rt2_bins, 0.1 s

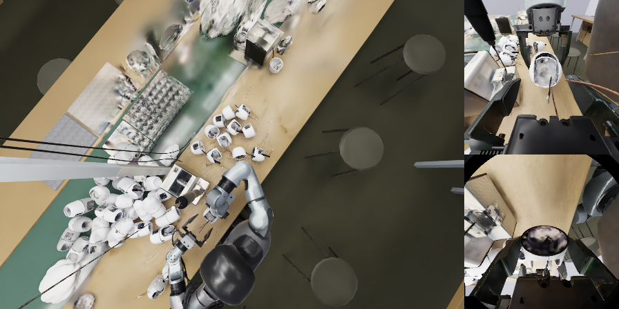R 148 -22 136, -2 32 -95, -99 11 6, 69. L 156 46 154, -11 -95 -29, -99 11 2, 81. Camera 202 -209 997, 5 -7 -100, -79 -61 0

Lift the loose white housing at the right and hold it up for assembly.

0 129 128 128 128 127 127 167 128 128 128 128 128 128 1
